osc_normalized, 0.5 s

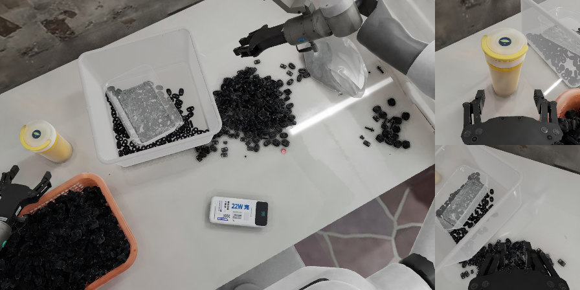R 564 -264 189, 47 55 -69, 54 -80 -26, 28. L 543 308 127, 69 -58 -43, -64 -77 0, 72. Camera 163 24 1016, 25 -14 -96, -49 -87 0

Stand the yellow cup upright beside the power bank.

[0.000, 0.000, 0.000, 0.000, 0.000, 0.000, 0.24, 0.173, -0.117, -0.081, 0.000, 0.000, 0.000, -1.00]
